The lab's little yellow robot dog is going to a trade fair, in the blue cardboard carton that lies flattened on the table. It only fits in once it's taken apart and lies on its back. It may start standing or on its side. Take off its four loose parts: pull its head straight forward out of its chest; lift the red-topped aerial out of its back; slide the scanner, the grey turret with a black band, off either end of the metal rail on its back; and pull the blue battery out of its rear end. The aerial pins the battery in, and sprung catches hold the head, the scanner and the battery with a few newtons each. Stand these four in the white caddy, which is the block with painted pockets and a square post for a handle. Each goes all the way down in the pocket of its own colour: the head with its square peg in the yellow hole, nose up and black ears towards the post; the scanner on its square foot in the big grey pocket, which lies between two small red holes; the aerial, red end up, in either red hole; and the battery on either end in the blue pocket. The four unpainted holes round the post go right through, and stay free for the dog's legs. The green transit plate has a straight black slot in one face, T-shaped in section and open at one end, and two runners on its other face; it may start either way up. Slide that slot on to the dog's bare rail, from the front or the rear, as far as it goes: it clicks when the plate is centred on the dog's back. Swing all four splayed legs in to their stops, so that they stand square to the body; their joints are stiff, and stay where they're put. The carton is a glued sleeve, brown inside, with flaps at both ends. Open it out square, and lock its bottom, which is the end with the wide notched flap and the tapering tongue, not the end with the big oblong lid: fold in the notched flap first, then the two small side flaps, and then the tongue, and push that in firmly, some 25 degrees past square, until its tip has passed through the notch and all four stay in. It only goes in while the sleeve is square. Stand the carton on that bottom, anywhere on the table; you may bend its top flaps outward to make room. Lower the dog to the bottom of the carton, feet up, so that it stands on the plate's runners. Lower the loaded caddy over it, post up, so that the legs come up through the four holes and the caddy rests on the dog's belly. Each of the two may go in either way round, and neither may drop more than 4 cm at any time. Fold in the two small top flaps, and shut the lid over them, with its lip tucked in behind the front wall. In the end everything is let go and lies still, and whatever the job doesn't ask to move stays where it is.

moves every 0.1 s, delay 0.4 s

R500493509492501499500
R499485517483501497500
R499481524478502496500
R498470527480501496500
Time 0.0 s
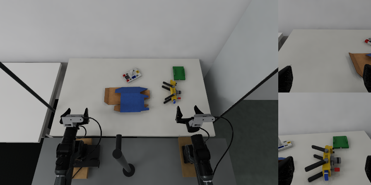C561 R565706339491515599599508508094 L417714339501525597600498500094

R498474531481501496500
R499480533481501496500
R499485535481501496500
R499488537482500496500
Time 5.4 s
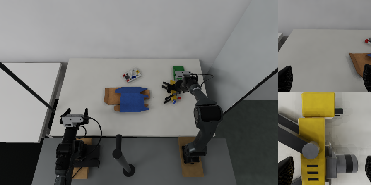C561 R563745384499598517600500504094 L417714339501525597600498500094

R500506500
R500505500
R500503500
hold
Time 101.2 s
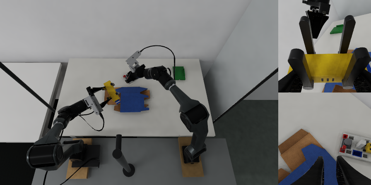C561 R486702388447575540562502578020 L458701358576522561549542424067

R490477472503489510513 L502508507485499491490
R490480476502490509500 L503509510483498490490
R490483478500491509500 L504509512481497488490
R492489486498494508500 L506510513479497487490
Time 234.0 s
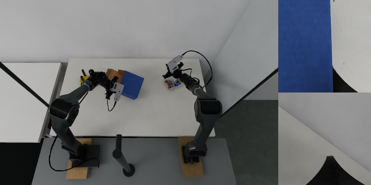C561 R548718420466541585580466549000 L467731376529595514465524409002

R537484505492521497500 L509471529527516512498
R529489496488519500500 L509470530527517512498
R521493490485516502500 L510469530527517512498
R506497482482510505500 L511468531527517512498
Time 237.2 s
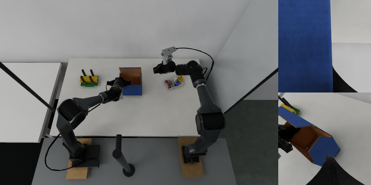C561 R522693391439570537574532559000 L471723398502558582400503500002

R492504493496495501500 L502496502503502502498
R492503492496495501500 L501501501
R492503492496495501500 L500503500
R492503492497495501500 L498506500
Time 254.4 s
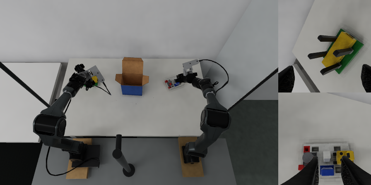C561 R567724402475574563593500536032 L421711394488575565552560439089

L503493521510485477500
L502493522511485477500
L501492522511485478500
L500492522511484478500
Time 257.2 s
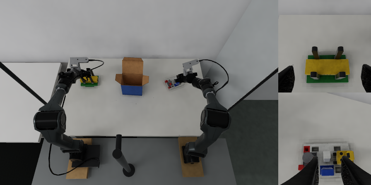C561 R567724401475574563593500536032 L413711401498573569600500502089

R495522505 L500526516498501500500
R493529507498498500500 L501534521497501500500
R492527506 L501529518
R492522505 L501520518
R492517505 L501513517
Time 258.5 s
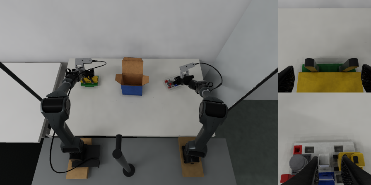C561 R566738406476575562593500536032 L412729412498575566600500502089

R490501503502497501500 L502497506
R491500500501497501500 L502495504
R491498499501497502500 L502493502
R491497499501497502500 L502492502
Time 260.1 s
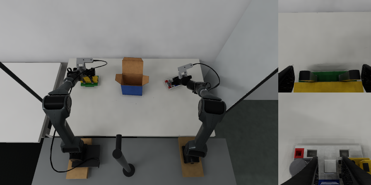C561 R564741408474573563592499538032 L413730416499573568600500501089

R500498501
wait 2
R501499501501500499468 L500501500500500500460
R501499500501500499468 L499501500500500500460
R499482503504500499482 L500483504503500500475
R499464507507500499487 L501465508506500501483
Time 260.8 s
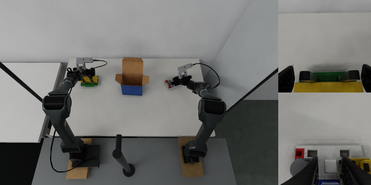C561 R564741408474573563592500538032 L413730416499573568600500501089

R495460501503500499487 L507454502505501500483
R491463494499500500487 L512448497504503500483
R490475490496500501490 L513457493502503500490
R490486487495501500490 L519463489502504501490
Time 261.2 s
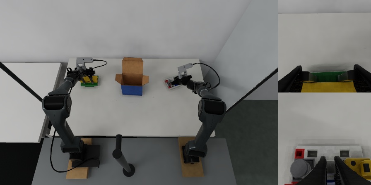C561 R564739408474573564592499539014 L413729416499573568600500501067

R492492488495503500490 L523467486502505502490
R493494490496505499490 L527466484503506502490
R495496490496506499490 L528467483504506502490
R497498490497506498490 L529468482504505502490
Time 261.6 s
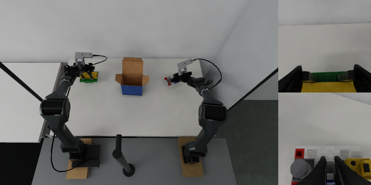C561 R560729406473573562591499541014 L416716415501572570600501498067

R498498491497507498490 L529471480504505502490
R502498497499506498490 L518481486503504502490
R503497498500507498490 L518482486504504501490
R503497498501507497490 L522481485504504501490
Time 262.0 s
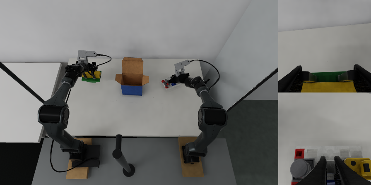C561 R555728400472578556591503541014 L425705409504570571600503491067

R502496496501508497490 L528477481505505501490
R504496501502506497490 L520483487504503501490
R505495502503507497490 L520484488505503500490
R505495502504508496490 L523484486505504500490
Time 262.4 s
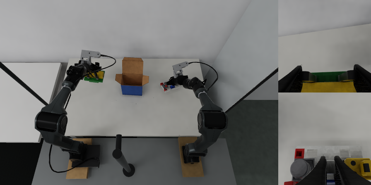C561 R553728395475582552592505538014 L433698404507568573599505487067

R504494501504508496490 L529481483505505499490
R505494505505506497490 L521486489504503500490
R505492506506506497490 L523487490504503499490
R505491506507507497490 L527488490504503498490
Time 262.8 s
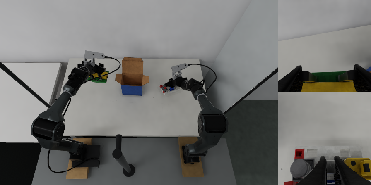C561 R551728391478584549594504534014 L441691398510564576598505483067

R504490504507508496490 L535486488504504498490
R505491508508506497490 L525490493503502499490
R504489509509506497490 L527492495502501499490
R504488509510506497490 L532492496502500498490
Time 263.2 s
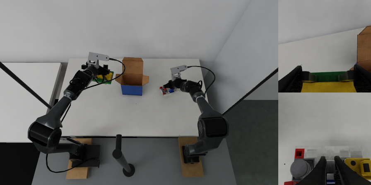C561 R551727387483586548596503529014 L449685392514560578598503479067

R503486508510506497490 L539492495502500497490
R503484509511506497490 L542499498501499498490
R502482509512506498490 L543508501499497500490
R501482510513505498490 L542513503498496502490
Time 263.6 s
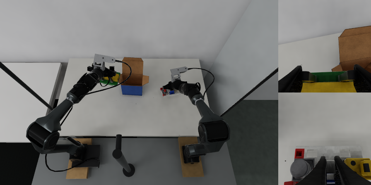C561 R551726384488587548597501523014 L459682388519558579597500477067

R500481510513505498490 L540517504498494504490
R498479511514504498490 L538519504499493505490
R497479511514503499490 L533519504500492506490
R496476511516503500490 L522519504501489508490
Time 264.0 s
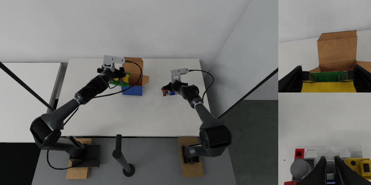C561 R552724381495586551599497515014 L473680384522557579597493478067

R494473510517503500490 L512517504502485509490
R492470510518502501490 L501510505503488508490
R490471511518500501490 L495504507503492507490
R489474511516498501490 L491499508504495507490
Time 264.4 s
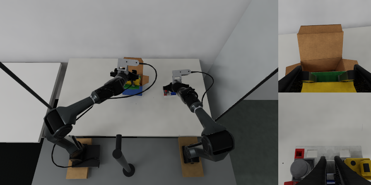C561 R554720379501583556600495505014 L488686383518560578598493483067

R488481512513496500490 L490497508504496507490
R488483513512495500490 L490498507504496507490
R488484514512495500490 L491498507504497507490
R488483514512495500490 L492498506504498506490
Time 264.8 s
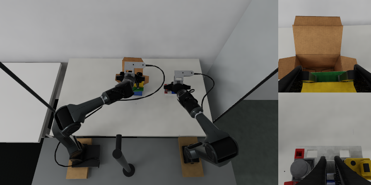C561 R555713378507576565600496495014 L492690382510562578600494492067

R487482514512494500490 L495498504503499504490
R486482514512494500490 L497498502502499503490
R485484513510493500490 L498500501
R484488513509492499490
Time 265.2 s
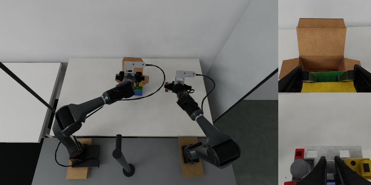C561 R556710378509572569599497490014 L490690383506561579600497494067

R483491512507491498490
R483492512507491498490
R483493512506490497490
R484493512506490497490
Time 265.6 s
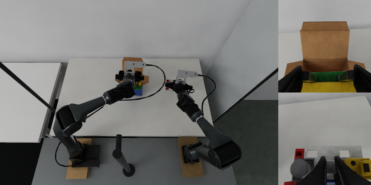C561 R556707379510568573599500486014 L490689384504559580600501495067

R485494511505491498490
R488496508504493498490
R492498506502496499490
R496499503
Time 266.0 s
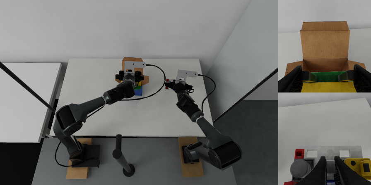C561 R556706379509566574599501487014 L490689384504559581600501495067

R498499501
hold
hold
hold
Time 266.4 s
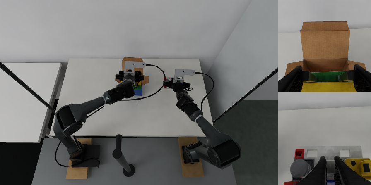C561 R553705382506563577600499494014 L489689384503559581600501495067

hold
hold
hold
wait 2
L499500515498499499490
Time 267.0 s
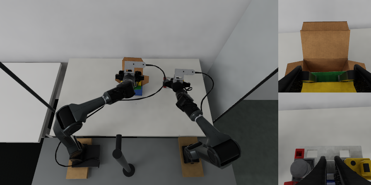C561 R552705382505563577600499494014 L489689384503559581600501495067

L498500529497498498490
L496501540496498498490
L497502533496499499490
L501508528494503500490
L505513524491506501490
L507514517491507500490
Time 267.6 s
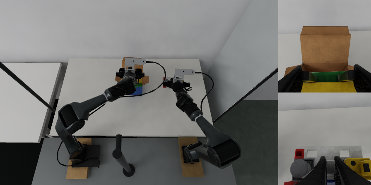C561 R552705382505563577600499494014 L489689390502560580600500497067

L507514510492506499490
L504507504495503497490
L504499501498502497490
L503505500498502497490
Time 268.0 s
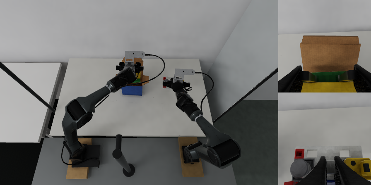C561 R552705382505563577600499494014 L489693400501566575600502497067

L502513501497501497490
L502523500496502498490
L503529498495502498490
L503535498495502498490
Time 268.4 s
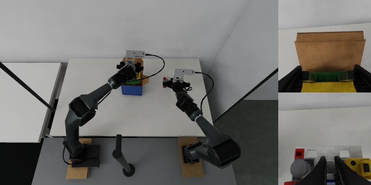C561 R552705382505563577600499494014 L489697402501571571600504495067

L503539498496501497490
L503541499498501497490
L503537500500501496490
L504530501501501496490
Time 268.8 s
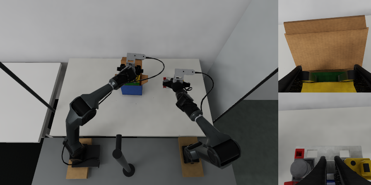C561 R552705382505563577600499494014 L488705401500574568600506494067

L504516501501501495490
L504512503501500494490
L504510504502500494490
L504511504502500494490
